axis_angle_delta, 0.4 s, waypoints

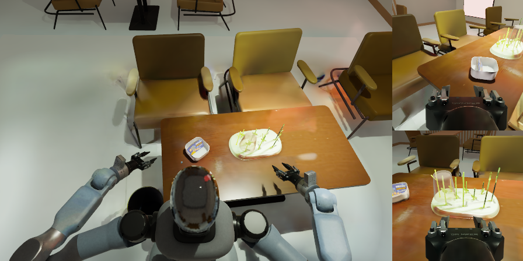R 337 -435 167, 79 26 -56, 29 -96 -3, 55. L 401 225 148, 66 -56 -50, -65 -76 0, 54. Camera -174 7 1234, 56 -1 -83, 0 -100 1

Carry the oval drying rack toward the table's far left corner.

right position: 1.4 0.6 0.8; rotation: -0.02 -0.63 -0.77 1.7; gripper: 4.5
left position: 2.4 -5.3 -0.2; rotation: -0.11 -0.20 -0.97 4.2; gripper: 4.5
